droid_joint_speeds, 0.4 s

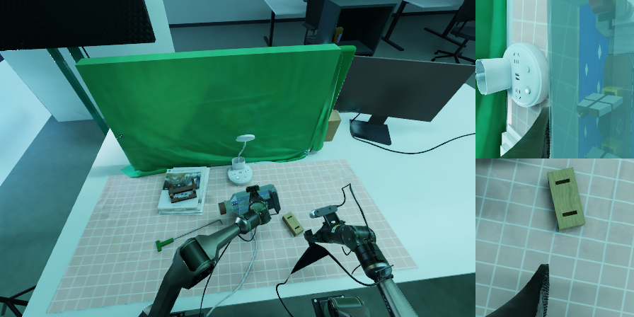R joints -3 59 -42 8 53 -18, 230 -282 160, 41 8 -91, 19 -98 0, 99. L joints -57 127 -105 45 53 7, 417 -66 107, 67 -2 -74, -73 -15 -66, 92. Camera -42 31 916, 66 -4 -75, -8 -100 -2

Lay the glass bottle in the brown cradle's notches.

[0.00, 0.00, 0.00, 0.00, 0.00, 0.00, 0.00, 0.34, -0.40, 0.55, -0.13, -0.52, 0.45, 0.20]
